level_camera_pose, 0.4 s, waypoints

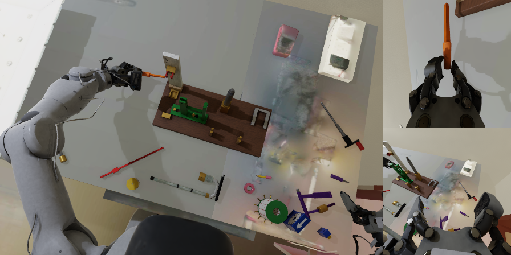R 465 711 -10, -12 26 96, 99 -2 13, 121. L -219 980 442, 63 64 45, -12 65 -75, 17. Camera 1031, 0 98 21, 100 0 0
R616678248488526596599498513121 L445745360563564545488565425017

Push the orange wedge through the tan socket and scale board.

L447747360565563542480568429000
